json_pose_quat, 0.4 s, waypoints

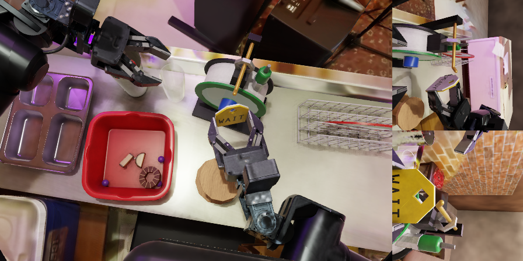R 347 -19 242, 91 36 -18, 37 -93 0, 66. L 410 137 296, -9 -90 -43, -99 10 0, 51. Camera 183 25 802, 22 4 -97, 17 -99 0
{"right": {"position": [0.347, -0.019, 0.242], "rotation": [0.120, -0.754, -0.144, -0.630], "gripper": 0.066}, "left": {"position": [0.410, 0.137, 0.296], "rotation": [0.397, 0.566, -0.627, 0.360], "gripper": 0.051}}

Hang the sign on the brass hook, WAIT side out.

{"right": {"position": [0.358, -0.019, 0.259], "rotation": [0.079, -0.789, -0.106, -0.600], "gripper": 0.060}, "left": {"rotation": [0.397, 0.565, -0.627, 0.359], "gripper": 0.052}}
